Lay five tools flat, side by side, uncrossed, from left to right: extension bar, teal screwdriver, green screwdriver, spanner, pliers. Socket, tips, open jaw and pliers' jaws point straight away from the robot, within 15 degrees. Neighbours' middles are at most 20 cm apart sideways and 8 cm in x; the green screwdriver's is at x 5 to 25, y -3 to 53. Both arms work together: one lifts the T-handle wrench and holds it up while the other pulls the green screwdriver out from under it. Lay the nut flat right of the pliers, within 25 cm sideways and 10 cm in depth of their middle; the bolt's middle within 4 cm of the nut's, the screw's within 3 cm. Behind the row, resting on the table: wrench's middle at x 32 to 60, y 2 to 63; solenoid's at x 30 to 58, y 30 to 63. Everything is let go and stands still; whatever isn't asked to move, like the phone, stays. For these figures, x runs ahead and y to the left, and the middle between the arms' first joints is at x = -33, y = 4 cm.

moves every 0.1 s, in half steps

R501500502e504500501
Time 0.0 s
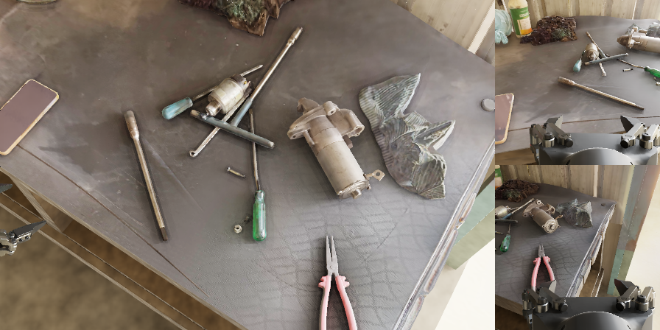C562 R561701268515557581598502480090e506637128 L418703343556557560573501431090e347661217

R499500509501498502500e520498502
R498498520e539498503
R500500530501496504500e561496506
R495500540501492508500e582494512
R496502548501490508500e600492520
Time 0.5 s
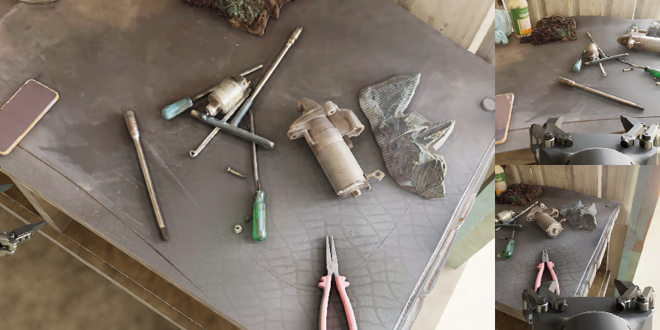C562 R560701274510556582598507483090e518635130 L418703343556557560573501431090e347661217

R494502557498490507500e614488528
R489506561496490508500e624482539
R483508565494488508500e632478551
R479514567491486510500e636472567
R475518568488486508500e636468582
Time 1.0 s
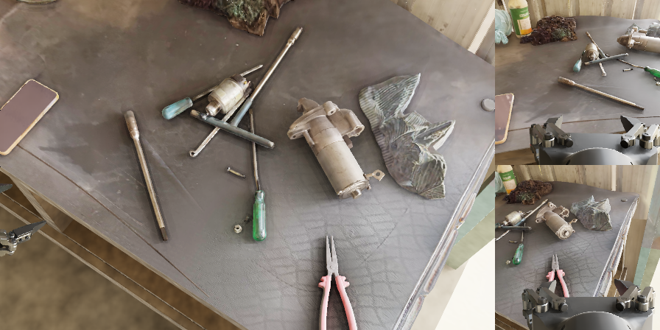C562 R558703289500560580598516489090e547630141 L418703343556557560573501431090e347661217

R471522567485486505500e634462597
R465526563480486505500e625456611
R463530559478484503500e617452622
R462532556477486500500e604448633
R464534549476486498500e589444640
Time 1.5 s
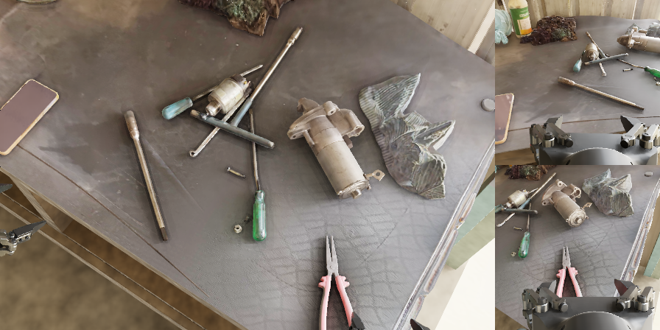C562 R551711302491573567598519493090e574620168 L418703343556557560573501431090e347661217

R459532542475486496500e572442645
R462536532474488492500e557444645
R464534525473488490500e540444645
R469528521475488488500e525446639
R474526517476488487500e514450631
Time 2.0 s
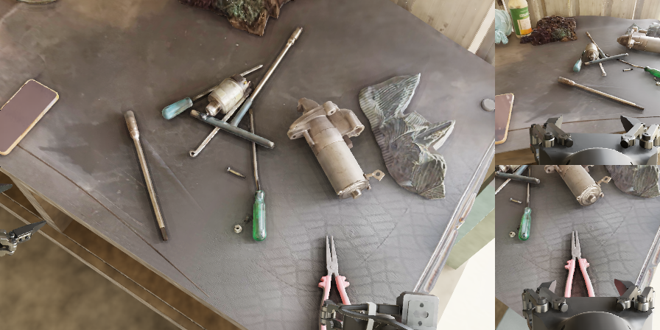C562 R543719308491587548599512497090e586607201 L418703343556557560573501431090e347661217

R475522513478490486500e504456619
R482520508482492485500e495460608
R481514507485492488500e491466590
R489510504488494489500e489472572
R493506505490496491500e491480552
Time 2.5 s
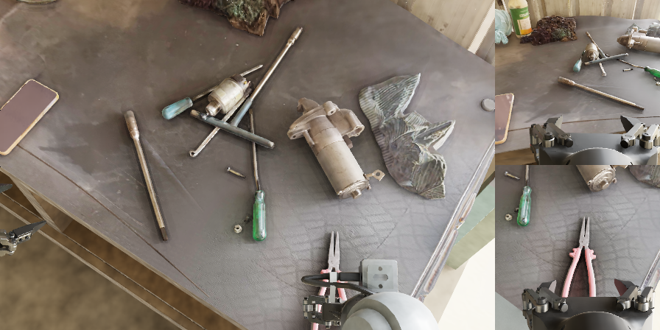C562 R540722309497593536600503500090e585599222 L418703343556557560573501431090e347661217

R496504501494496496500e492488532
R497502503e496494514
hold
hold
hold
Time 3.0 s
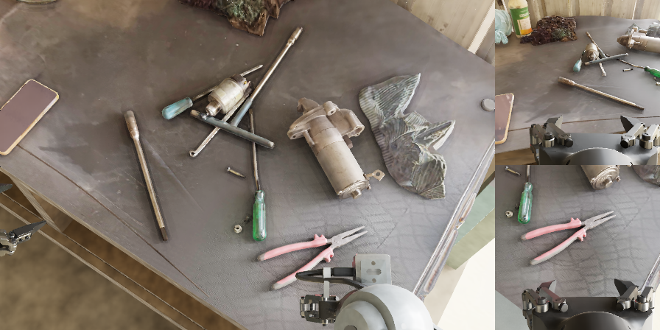C562 R539723310498594534600502502090e584598226 L418703343556557560573501431090e347662217

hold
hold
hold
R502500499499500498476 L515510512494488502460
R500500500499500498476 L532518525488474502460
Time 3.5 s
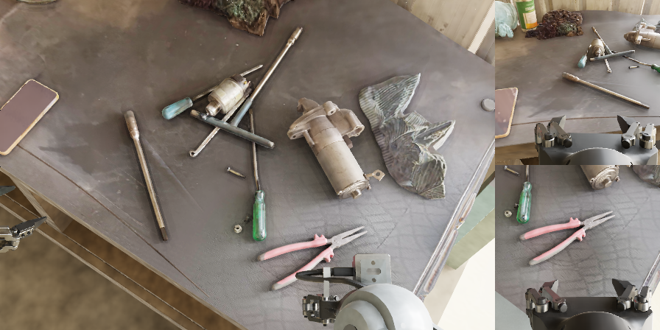C562 R539723310499594534600501502077e584597226 L419704346551560562578500437071e346663221

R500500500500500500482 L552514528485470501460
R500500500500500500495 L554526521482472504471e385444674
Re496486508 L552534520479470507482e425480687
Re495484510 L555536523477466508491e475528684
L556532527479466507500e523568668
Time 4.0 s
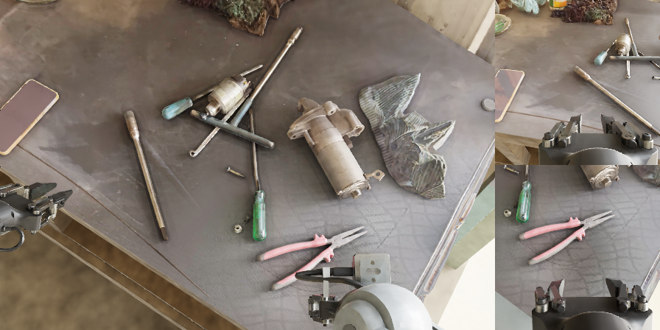C562 R539723310499594534600500502066e583596228 L429710353532569565592495461032e333662253

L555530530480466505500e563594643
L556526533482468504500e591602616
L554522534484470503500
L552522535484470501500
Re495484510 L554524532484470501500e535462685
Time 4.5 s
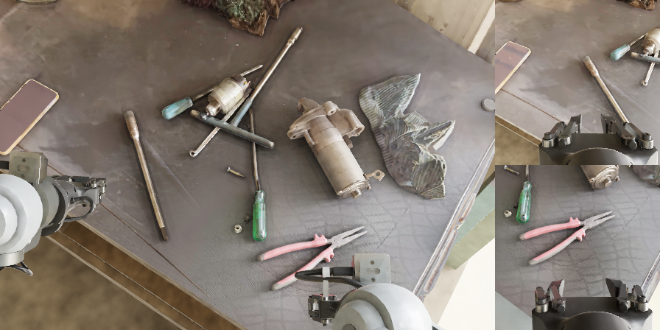C562 R539723310499594534600501502066e583596228 L442716360512580558599493490032e355681281

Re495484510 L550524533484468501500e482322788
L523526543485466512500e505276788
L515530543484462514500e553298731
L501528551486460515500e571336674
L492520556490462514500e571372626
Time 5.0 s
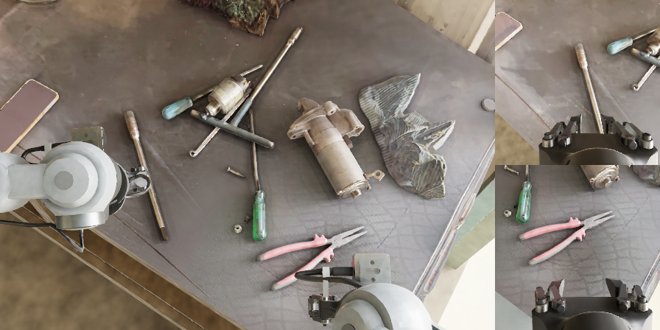C562 R539723310499594534600500502066e583594229 L452722365498588548599495513032e361653327

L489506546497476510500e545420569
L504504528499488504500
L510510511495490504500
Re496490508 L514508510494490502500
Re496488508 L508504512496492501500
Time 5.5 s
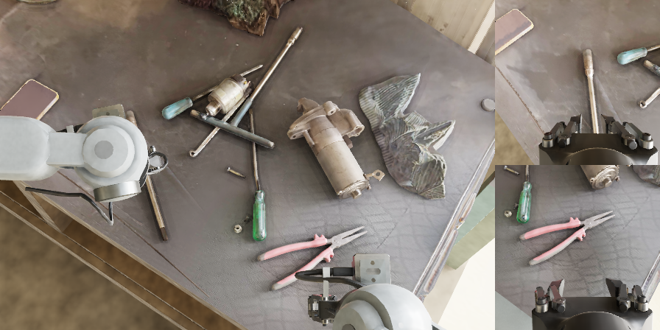C562 R539723310499594534600501502066e582593229 L454723370489589544597499525032e370643337

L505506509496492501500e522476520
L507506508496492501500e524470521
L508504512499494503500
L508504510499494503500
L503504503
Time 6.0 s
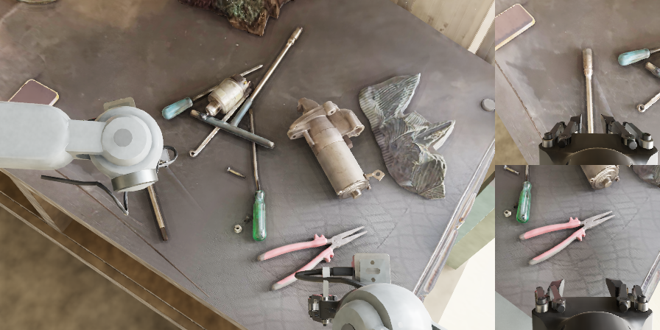C562 R539723310499594534600500502066e582593230 L456725372486590541595501531032e375639340

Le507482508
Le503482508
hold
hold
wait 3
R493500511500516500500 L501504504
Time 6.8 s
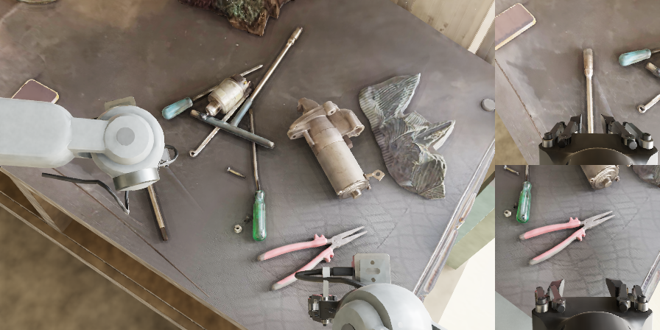C562 R539723310500594534600501499066e582593231 L456725372485590541595501531032e375637341

R489500523500532500500 L500508506
R479502531500534500500 L496512508
R477502531500534500500 L494516506498498501500e506472511
R474504530500534500500 L494518508e508464512
R475502532500534500500 L492514513
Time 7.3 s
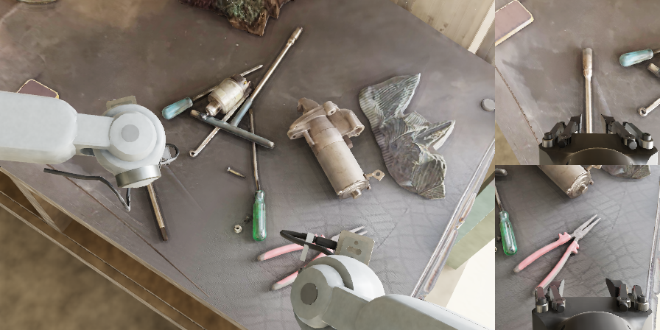C562 R536723316511594532594501466066e579596244 L455728374485590540595501532032e377634343

R475504532500532500500 L493516509
R476502534500534500500 L494518506
R477504531500534500500e487550547 L496518506e506482506
R475502532500534500500e490562539 L496518506e509478507
R472506529501536502500 L495512510
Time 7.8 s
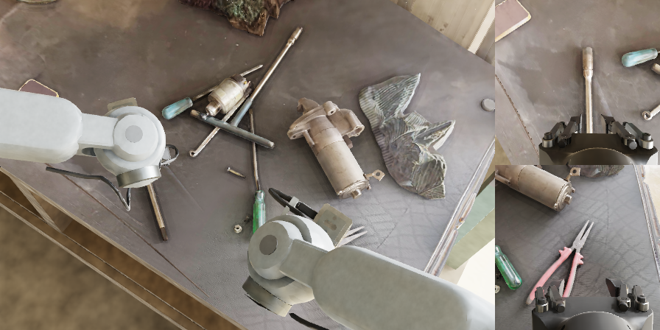C562 R532723323522594527578500438066e574605256 L455732376485590540595501532032e378632344

R473506531501536502500 L494514508
R475506532501534502500e480558541 L496514506
R478506533501534502500e480568534 L494514502
R479518526499536503500 L496512501e506490504
R485526524499536503500 L496512501e506488504
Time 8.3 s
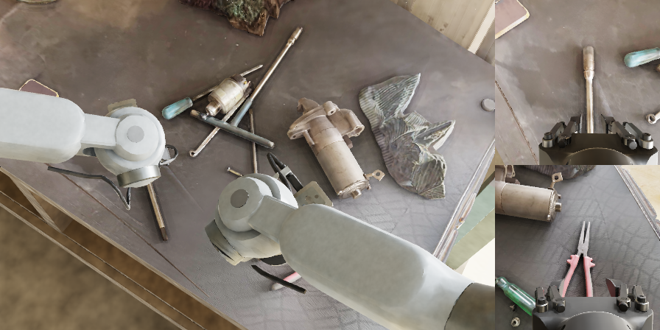C562 R528725330529594519554500416066e569616265 L454735377485590540595501532032e379631344

R494532519500530500500e481564519 L498508505
R502536512500524500500e489572506 L497508503
R503544501499514503500 L499508503
R507542502 L496510499
R508530504 L497508499
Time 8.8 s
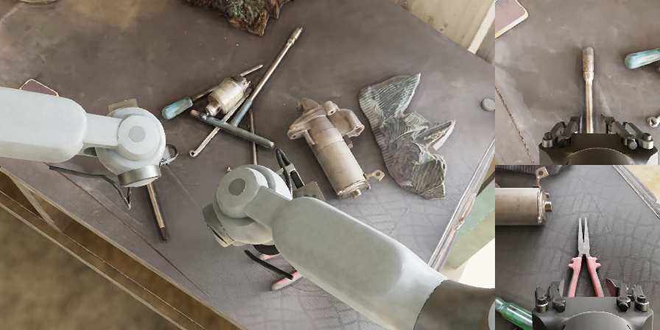C562 R529733333531594515542501409066e566627268 L454736378485590540595501532032e380631344

R507524502e502536489 L497506499
R504514501500500500460e502534489 L498504501500500500468
R499510496499502503460 L497504499500500500468
R501502497498500501460 L497504499500500500479
R503502497500500500463 L497502499500500500491
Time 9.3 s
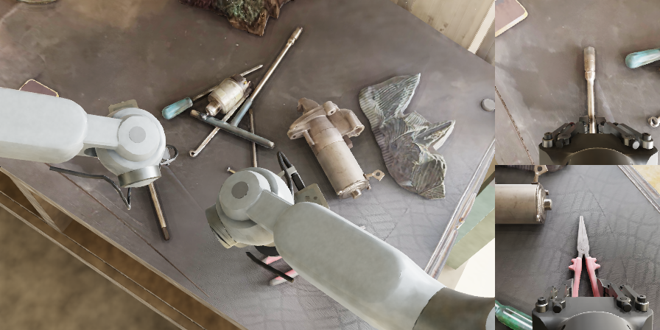C562 R530736333531594515542501409038e567631266 L454736378485590540595501532010e380631344

R503502497500500500463 L497502499500500500491
R501502497500500500463 L497502499500500500491
R501488497 L497490499
R501474497 L497476499
R499454503 L500456500
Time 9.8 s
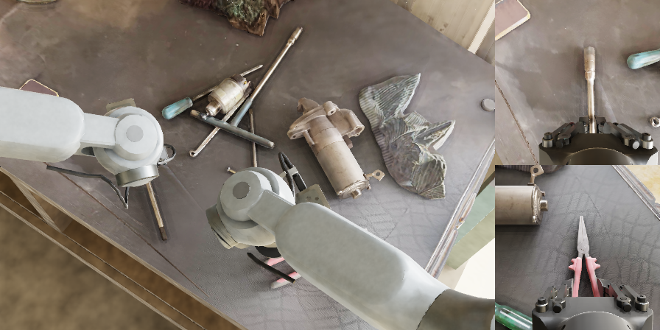C562 R530733331531594514541500409038e567630266 L453734378485590540595502532010e379630344

R499442509 L505442502
R499460509 L507458502
R499480509 L505482502
R497494503 L502496499
R497494503
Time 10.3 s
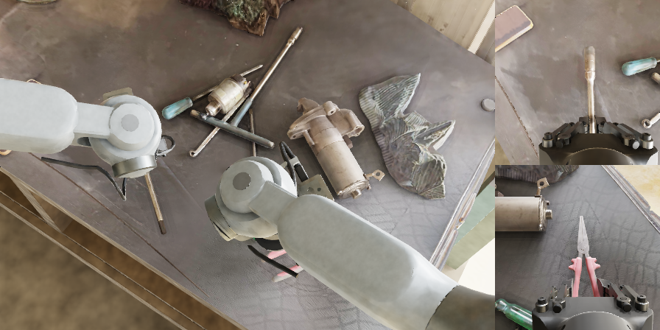C562 R530728332531594515542500409038e568627265 L454729378485590540595501532010e378628344

R499496503
hold
hold
hold
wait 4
R496500499500488500490 L488500508500514500491
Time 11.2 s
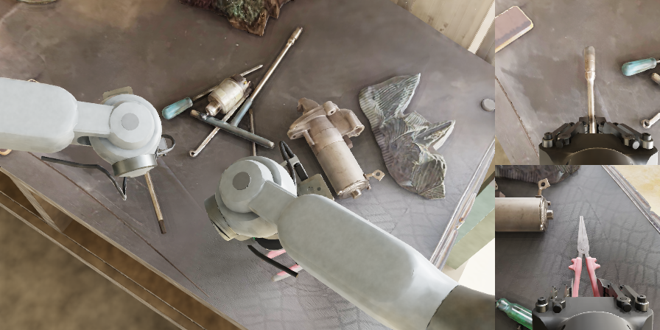C562 R530727333531594516543501410038e568627265 L454728378486590540595501530010e376627344

R490500497500474500490 L479500518500526500491
R488502491500468500490 L466500524500532500491
R492504488497468499490 L470502523500536500491
R494506489497468499490 L468502524500536500491
R493508492500468500490 L467502522500534500491
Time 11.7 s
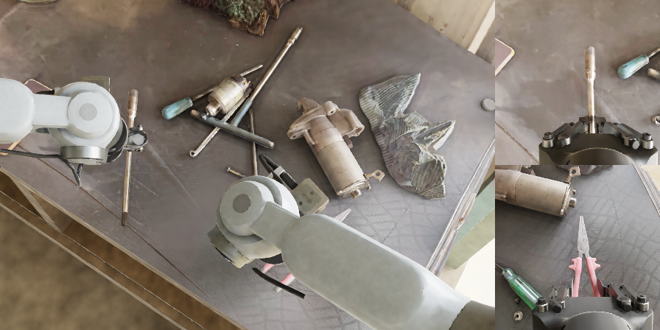C562 R527727332525594523567501426038e571625262 L447728384499591542600501500010e365624339

R497512491500470500490 L468502524502534499491
R499516492499470498490 L468502524502536499491
R502516493499470498490 L467508522501536502491
R500516494499468498490 L466510524501534502491
R502516495499472498490 L470518523500532500491e471504478
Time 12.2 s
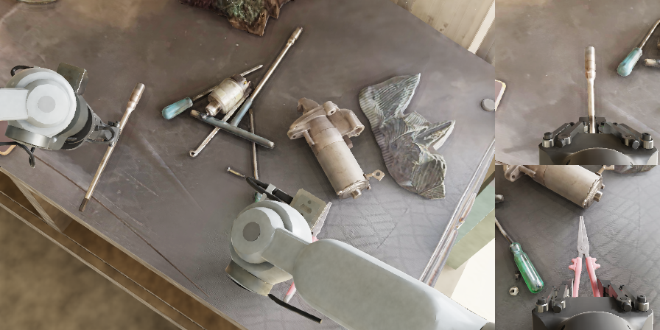C562 R525731332517594530585501448038e574624258 L441729389514590541594501467010e355621333

R504514494498478501490 L472522518500528500491e480506484
R504512494498484501490 L481522511498520501491
R508512497499494498490 L489520506499510503491
R503514497 L494518506
R501514497 L498518501500502500491
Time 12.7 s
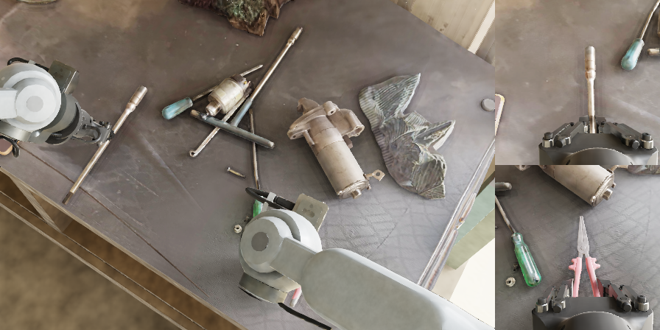C562 R526733331515594531590501456038e575623256 L438733392518590539589501455010e353622332

R501514497 L497518499
R501514497 L496516499500502500491
R501516497 L498516501
R501514497 L498516501500504500491
R501510497500500500514 L500512500500502500514e509490507
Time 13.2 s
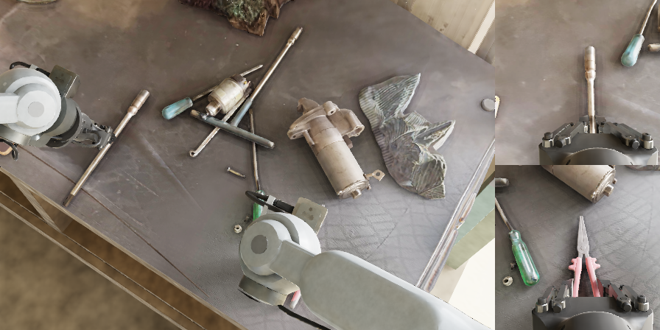C562 R526735331515594531590501456038e575624256 L438736392520590538589500454010e353622332

R502506499500500500514 L496508499501500502514e509486507
R501506497500502500512 L500502500501500502512
R503506497 L497504497
R502506495 L499506496
R503506497 L499506496
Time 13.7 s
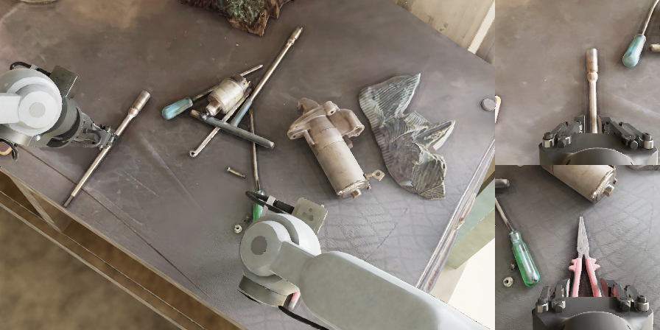C562 R526735331514594531590501456050e575624256 L438736392519590539589501454022e354620333

R501504497 L499504496
hold
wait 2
R499490496 L494476489
R497480492 L488450479
R493468492 L491432475501504497539
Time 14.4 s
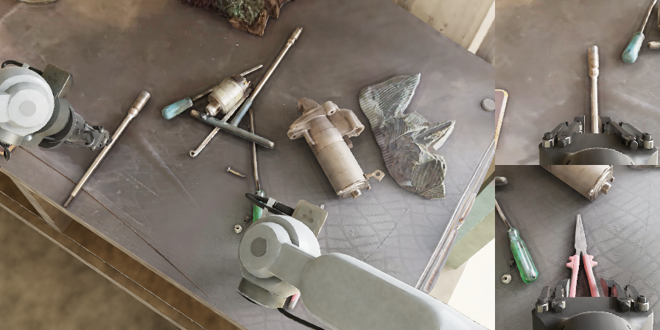C562 R526735330515594530589500455050e575624256 L436733390518591538589502454022e351619331

R492460494 L500426477503506497539
R492466496 L501440485503504497529
R489468500502492499500 L525460500503504497510
R485466499500486500500 L542474511502506499500
R478468503500484500480 L556484521502506499500
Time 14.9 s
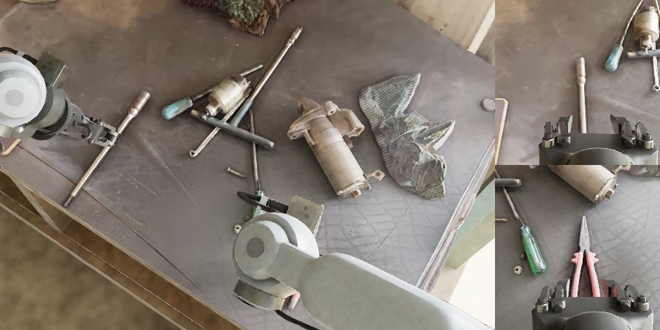C562 R523727328514594531592500461048e576620255 L441721387522590538586501449061e349616329

R475474509503486501480 L553492530504504499500
R470484512503486501485 L551500531504504499500
R467488516501484502500 L550502529502504499500e548488534
R467492520500484500500 L553500530501504497500e550486533
R472494523502486499500 L549498532504504499500
